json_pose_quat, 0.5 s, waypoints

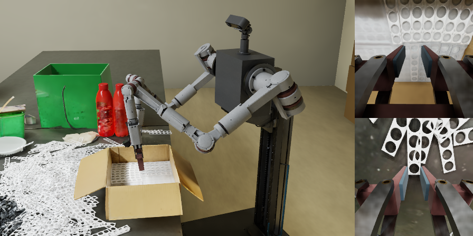R 510 -152 20, 14 3 -99, 25 -97 0, 20. L 580 250 101, -13 3 -99, -21 -98 0, 28. Camera 941 1678 839, -32 -88 -34, -94 34 0
{"right": {"position": [0.510, -0.152, 0.020], "rotation": [0.008, -0.990, -0.124, -0.070], "gripper": 0.020}, "left": {"position": [0.580, 0.250, 0.101], "rotation": [0.007, -0.992, 0.108, 0.066], "gripper": 0.028}}

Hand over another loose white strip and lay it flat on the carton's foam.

{"right": {"position": [0.511, -0.154, 0.047], "gripper": 0.018}, "left": {"position": [0.580, 0.250, 0.128], "rotation": [0.004, -0.991, 0.112, 0.066], "gripper": 0.035}}
